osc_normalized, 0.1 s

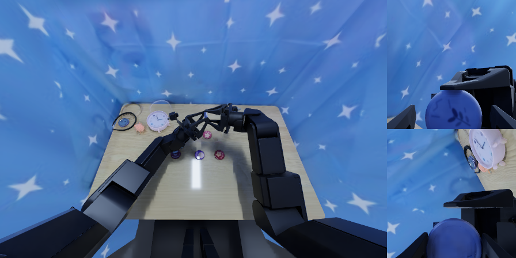R 514 -36 205, 34 90 -28, -50 -8 -86, 43. L 512 -23 202, 43 -76 49, -85 -15 50, 61. Base. Camera 218 27 613, 50 -1 -87, -1 -100 1

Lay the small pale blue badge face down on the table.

[-0.002, -0.010, -0.004, -0.007, 0.006, 0.001, 1.00, -0.017, 0.013, -0.014, 0.021, 0.006, -0.008, -0.24, 0.000, 0.000, 0.000]
